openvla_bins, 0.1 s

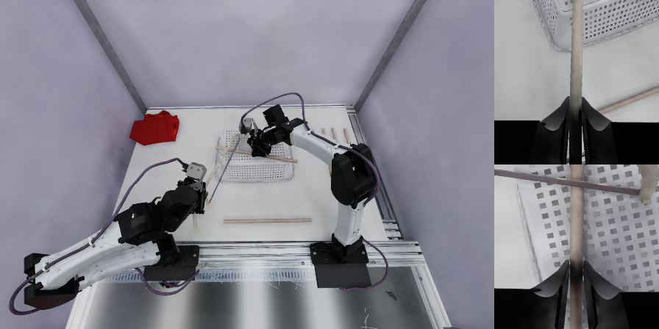R 28 -50 885, -68 24 70, 21 -84 50, 14. L -142 94 706, 31 -42 85, 94 28 -21, 10. Camera 860, -2 -51 -86

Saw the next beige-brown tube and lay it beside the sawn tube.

128 128 128 128 128 128 0 128 128 128 128 128 128 0
